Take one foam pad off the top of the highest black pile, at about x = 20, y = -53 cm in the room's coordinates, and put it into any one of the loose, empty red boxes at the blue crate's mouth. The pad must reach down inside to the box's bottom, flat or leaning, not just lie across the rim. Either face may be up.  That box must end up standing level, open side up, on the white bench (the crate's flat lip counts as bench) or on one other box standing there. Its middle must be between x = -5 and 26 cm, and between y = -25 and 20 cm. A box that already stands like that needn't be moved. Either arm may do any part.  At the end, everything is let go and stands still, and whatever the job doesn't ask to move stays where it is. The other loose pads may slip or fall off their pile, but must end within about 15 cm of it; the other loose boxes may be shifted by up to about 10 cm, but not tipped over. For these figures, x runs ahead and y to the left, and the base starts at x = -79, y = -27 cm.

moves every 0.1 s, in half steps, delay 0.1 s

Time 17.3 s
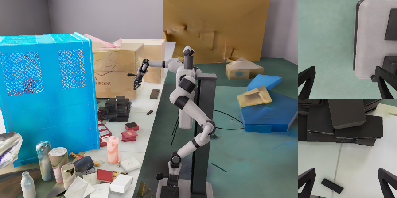C520 R466668776460591498495500600089e561609754 L537784572493600501516500599089e590667577

B519509500
B519509500
B519509500
B518509500
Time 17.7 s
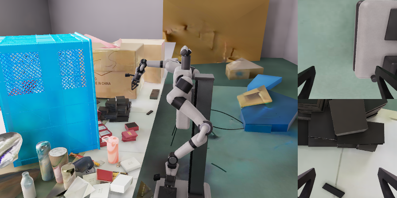C520 R461668774460591498495500600089e557609753 L532784571493600501516500599089e585667576

B518510501
B514507501
B510505500
B506503500
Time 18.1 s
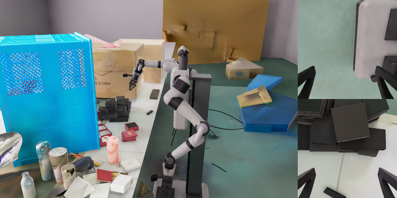C520 R457668773460591498495500600089e552609751 L528784570493600501516500599089e581667574

hold
hold
hold
R474514502501494494500
R448528504500488488500
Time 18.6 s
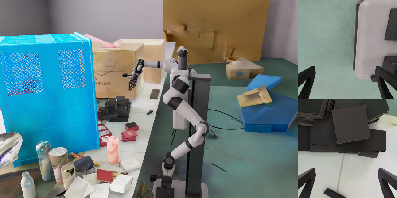C520 R456669773461592498494499600089e550609751 L527784569493600501516500599089e580667574

R437514496499490492500
R426496494499488494500
R429506499500486490500
R435512500501488492500
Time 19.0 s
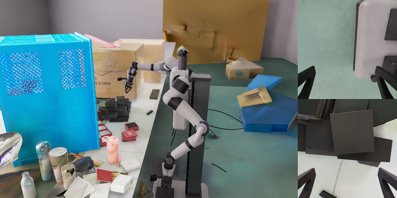C520 R446676774471596496487500599089e535612745 L527784569493600501516500599089e580667574

R443514485499490496500
R460520490499492496500
R473522494499494494500
R477516496499496496500
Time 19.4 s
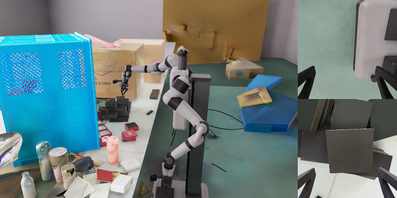C520 R438681774476597495481501598089e523612738 L527784569493600501516500599089e580667574

R477510494500496498500
R481510495
R488502498
R493502497
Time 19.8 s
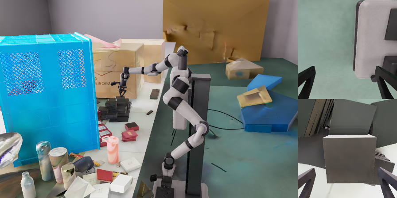C520 R435685773479598494479501598089e515613733 L527784569493600501516500599089e580667574

R498506500
R500512502
R500514502
R500508502
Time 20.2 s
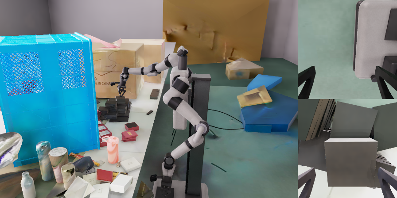C520 R434685773478597494478502598089e514613732 L527784569493600501516500599089e580667574

R503506504
R501502504
R501500504
hold
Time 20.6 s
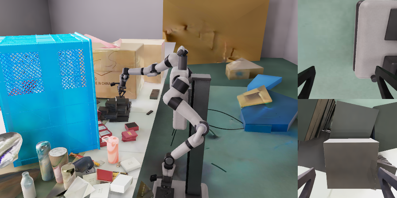C520 R434686773478597493478502598089e514613731 L527784569493600501516500599089e580667574

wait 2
R499506508502498500500
R498512514504498499500
R501510506
R497510494
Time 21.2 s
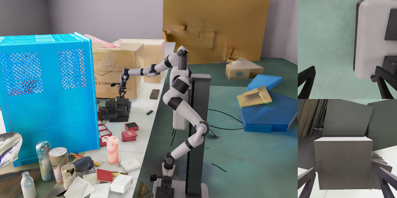C520 R434688776478598496478499598089e513614730 L527784569493600501516500599089e580667574

R497512496
R499514494
R501514496
R502516498
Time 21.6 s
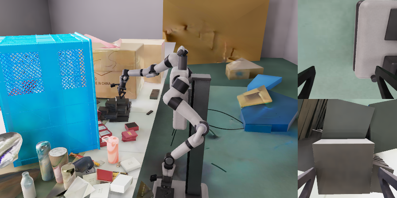C520 R433689775478597496478499598089e511615729 L527784569493600501516500599089e580667574

R501514496
R501508496
hold
hold
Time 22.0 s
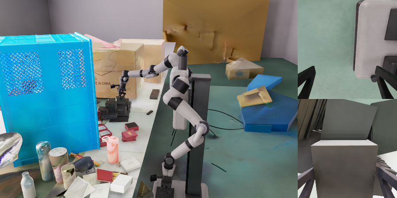C520 R433691775478598496478499598089e511615728 L527784569493600501516500599089e580667574

hold
hold
R502500498500500500495
R500500498500500500495
R500500498500500500492
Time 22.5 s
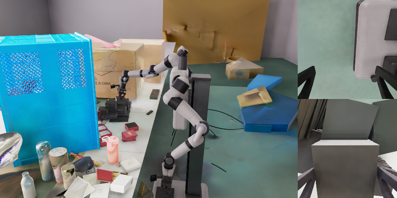C520 R433692775478598495477500597086e511615728 L527784569493600501516500599089e580667574

R500498500500500500492
R500498502500500500492
R500498500500500500492
R502498502500500500492
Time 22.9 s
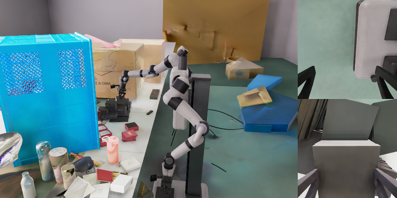C520 R433692775478598495478500597074e511615728 L527784569493600501516500599089e580667574

R500498500500500500492
R500498500500500500495
R500498500500500500495
R500498500500500500506
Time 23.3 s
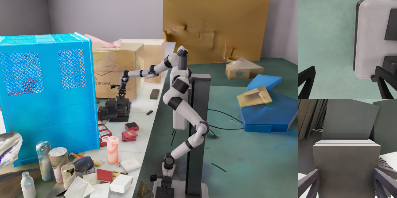C520 R433692775479598495477500597073e511616728 L527784569493600501516500599089e580667574

hold
hold
hold
R500490500
R500482500
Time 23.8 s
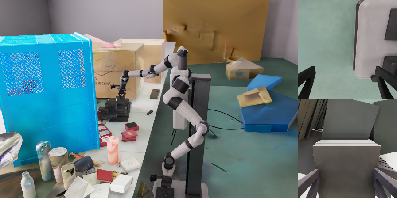C520 R433692775479598495477500597073e511615729 L527784569493600501516500599089e580667574

R498438500
R500398502
R493410507
R494454513
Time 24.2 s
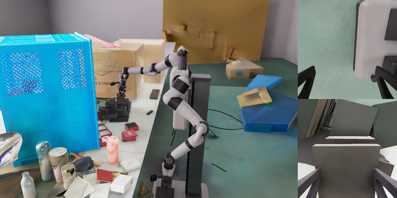C520 R433681774479598495477500597073e514611731 L527784569493600501516500599089e580667574

R503498504
R507514495
R503506495
hold
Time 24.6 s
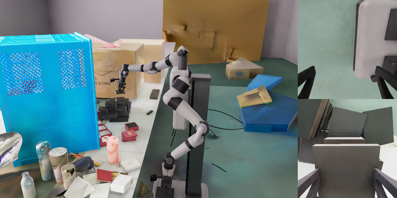C520 R433677775478597496477499597073e514608732 L527784569493600501516500599089e580667574

hold
R493502471496494503500
R484504440493486505500
R480504428493484507500
R491502459497492505500
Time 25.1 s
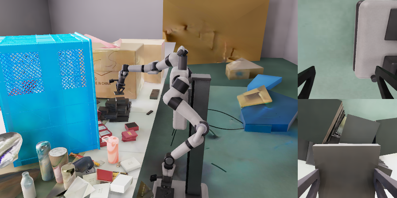C520 R430678767476597490471502596073e517610734 L527784569493600501516500599089e580667574

R494502462497492505500
R490502451497490505500
R483504430495486507500
R486502450495490505500
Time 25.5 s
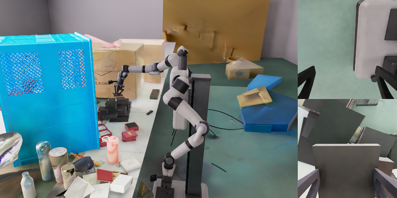C520 R429678759474596487465503594073e519611736 L527784569493600501516500599089e580667574

R490506451495490505500
R491506445495488505500
R486508427493484507500
R490504449495490505500
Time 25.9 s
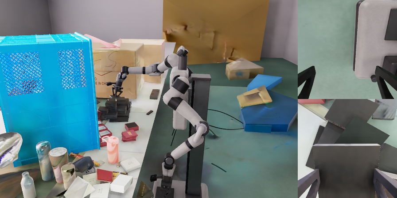C520 R425679745471594479456506590073e520614736 L527784569493600501516500599089e580667574

R490506451495490505500
R488506439493486507500
R488508423491484509500
R494508448495490505500
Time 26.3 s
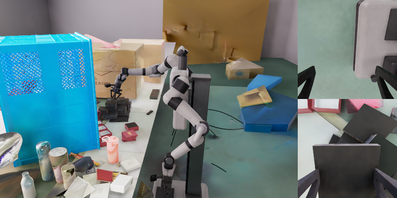C520 R423680734470591472448508585073e521617736 L527784569493600501516500599089e580667574

R494510448497490505500
R492510436497490507500
R492512422495488507500
R495512442494492503500
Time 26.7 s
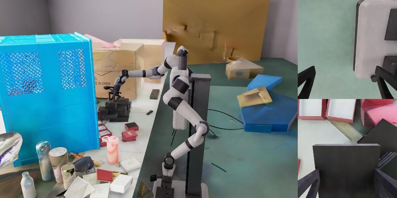C520 R422682722468589468442509581073e521620735 L527784569493600501516500599089e580667574

R496512448498498502500
R496510438503500504500
R498514421502500502500
R498512439
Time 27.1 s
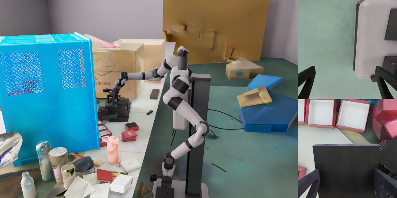C520 R421685711467589467440507580073e520624733 L527784569493600501516500599089e580667574

R499512445502500500500
R501516441
R504520422502500502500e489544469
R504514439e494536477
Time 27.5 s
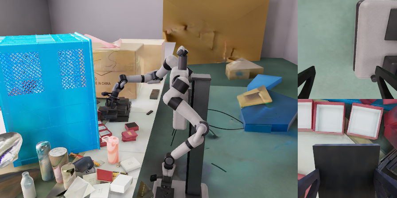C520 R421688699467589469441506580073e517629729 L527784569493600501516500599089e580667574

R502514447500502502500
R502518449504504501500
R501516431505502503500
R503512443
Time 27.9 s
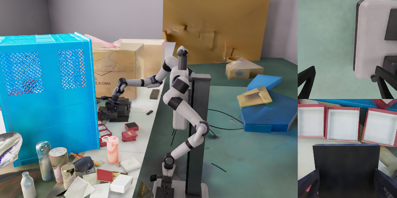C520 R422692688466589470442505581073e516636724 L527784569493600501516500599089e580667574

R506516448
R504518447504502501500
R506522434504502501500
R507516442
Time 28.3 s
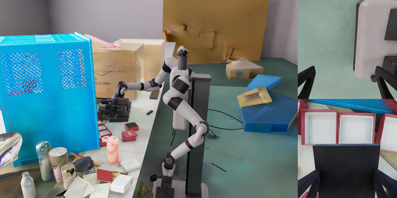C520 R423696676466590472442503581073e514641718 L527784569493600501516500599089e580667574

R506512459
R503510469504504501500
R503512469
R503510467e494500487
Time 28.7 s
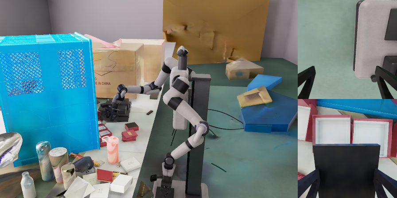C520 R424699667465590473442502582073e513646712 L527784569493600501516500599089e580667574

R503506479e493494493
R502506486
R494498491
R498502488
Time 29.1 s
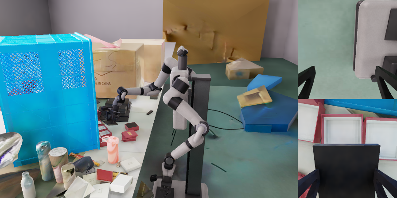C520 R426702663467590473442503582073e513647710 L527784569493600501516500599089e580667574

R498502488
R496502490504502501500
R499504492
R499502496
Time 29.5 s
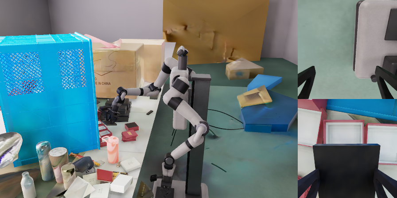C520 R425701660465590474443502582073e512647708 L527784569493600501516500599089e580667574

Re499492506
R501502504e499492506
hold
R495494505
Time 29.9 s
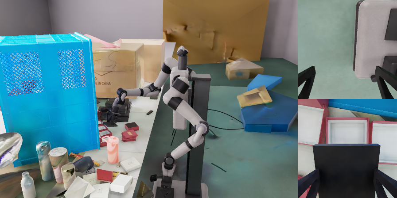C520 R426703659466591474443502582073e512647707 L527784569493600501516500599089e580667574

R496496503
R498496502
hold
hold
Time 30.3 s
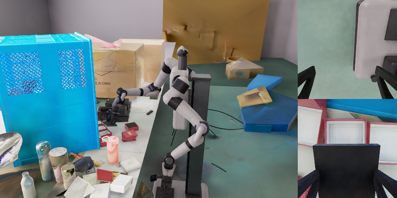C520 R426702660465590475443501582073e512647708 L527784569493600501516500599089e580667574

hold
hold
R479512483503500495500
R461524470507500491500
R461518458505498491500
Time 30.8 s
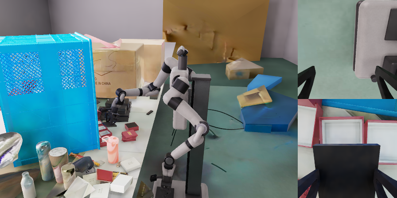C520 R424705661468592478444501583073e509645705 L527784569493600501516500599089e580667574

R466504453503496493500
R472506466503496493500
R479510473503498493500
R487504482
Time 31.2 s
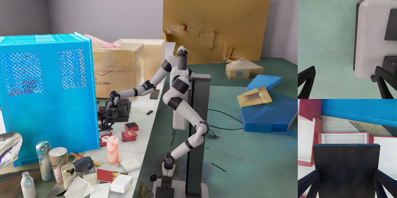C520 R417709655473594481444501583073e501638694 L527784569493600501516500599089e580667574

R494506485
R494508491
R497514496
R497510492
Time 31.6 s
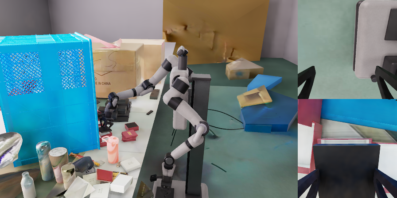C520 R416711653474595481443501582073e499636690 L527784569493600501516500599089e580667574

R498508490
R499510494
R499512496
R502510498
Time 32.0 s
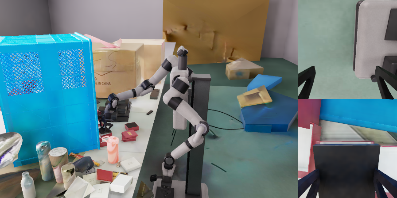C520 R415713652474595481443500582073e499636688 L527784569493600501516500599089e580667574

R503504495
R501500494
R501500496
R501498496
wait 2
R501498496
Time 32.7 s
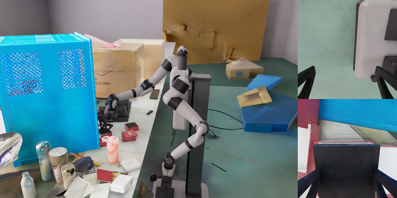C520 R415714652474595481443501582073e498636688 L527784569493600501516500599089e580667574

R501496496
R501498494
R499498492
R499500494
hold
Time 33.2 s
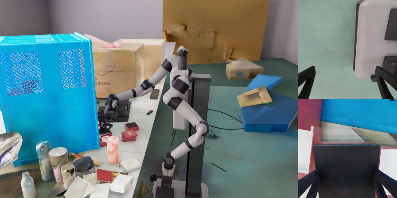C520 R415713651473594481443501582073e498636688 L527784569493600501516500599089e580667574

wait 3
R502502502
R504504501
R504504501502500500517
R502502500500500500517
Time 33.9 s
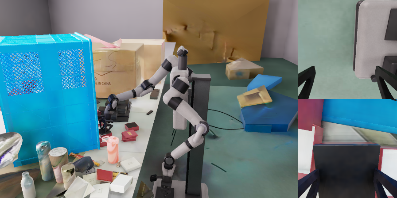C520 R415714651474595480443501582075e498636687 L527784569493600501516500599089e580667574

R498498500500500500512
hold
hold
R500496498
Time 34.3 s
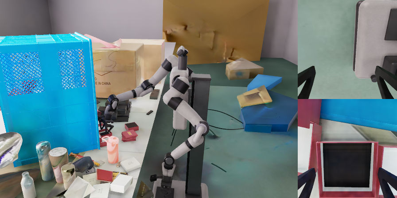C520 R416714652474595481443501582089e499636688 L527784569493600501516500599089e580667574

R500496498
R502472500
R502446502
R512438510497500509500
R520442521496500513500
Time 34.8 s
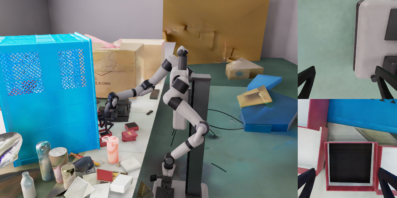C520 R416707650473594479443501582089e500637691 L527784569493600501516500599089e580667574

R531456529494500511500
R540470534495502507500
R524482524497502505500
R509494509
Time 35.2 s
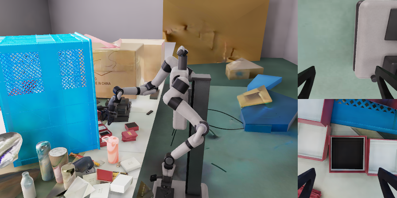C520 R420697655464590476443499582089e506643702 L527784569493600501516500599089e580667574

R504502501
hold
hold
hold
hold
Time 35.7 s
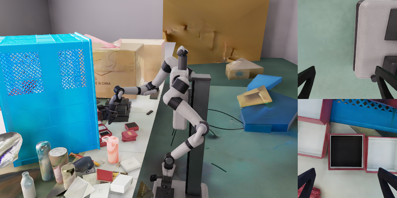C520 R421697655464590475443500582089e507644703 L527784569493600501516500599089e580667574

hold
hold
hold
hold
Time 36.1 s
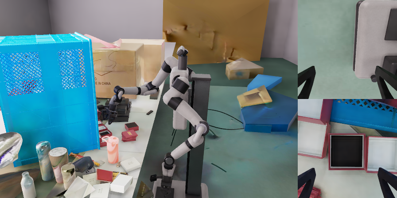C520 R421697655464590475443500582089e507644703 L527784569493600501516500599089e580667574

hold
hold
hold
hold
